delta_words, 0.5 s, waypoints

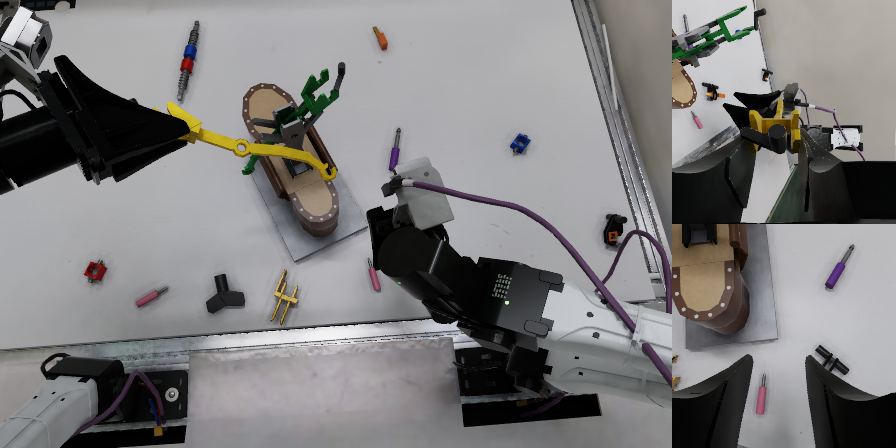R 67 670 240, -31 48 82, 94 4 34, 44. L -170 440 255, 78 24 57, 38 -91 -14, 35. Camera 804, -1 94 33, 100 1 0

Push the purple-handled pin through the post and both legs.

R right 17 down 73 away 95 tipaway 14 cw 30 open 1 L up 1 tipaway 0 close 35
